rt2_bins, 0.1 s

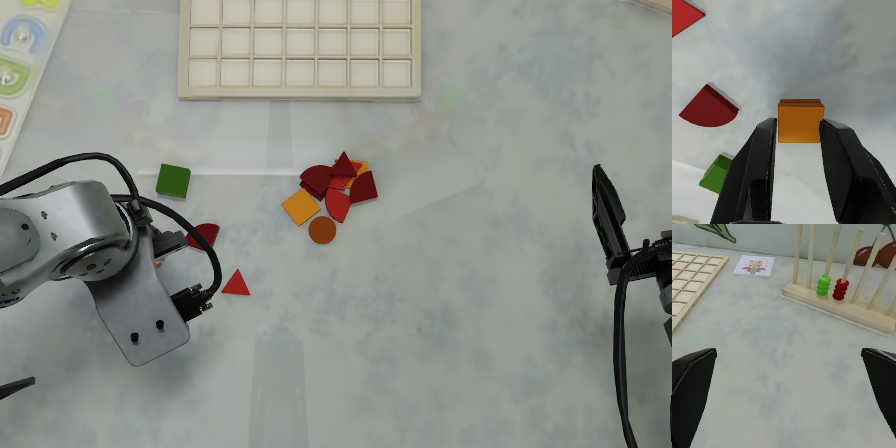R 275 -232 110, 93 19 -32, 20 -98 -1, 82. L 202 179 25, -4 2 -100, -47 88 4, 23. Camera 151 5 686, 13 1 -99, 3 -100 0

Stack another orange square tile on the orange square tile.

0 128 128 128 128 128 128 0 128 128 127 127 127 128 216
